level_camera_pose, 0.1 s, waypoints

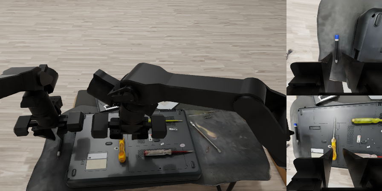R -45 483 329, -15 97 19, 99 13 8, 26. L -271 540 367, 1 100 2, 100 -1 9, 22. Camera 583, 0 70 72, 100 0 0
R489621332485597519599513508026 L432635342501600502600499509022

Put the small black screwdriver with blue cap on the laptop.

R500623337488598518597508521028 L432638342500600501600500510022
